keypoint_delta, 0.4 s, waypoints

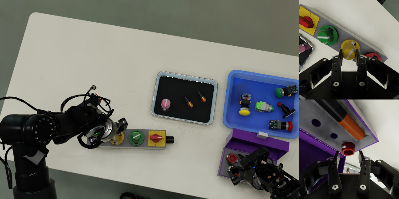R 299 1307 116, -29 86 41, -82 -1 -57, 46. L -119 1259 198, 17 99 0, -87 15 -48, 32. Camera 1374, 0 97 25, 100 0 0

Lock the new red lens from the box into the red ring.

R501500500504500503496500498 L500502504509498505487503493
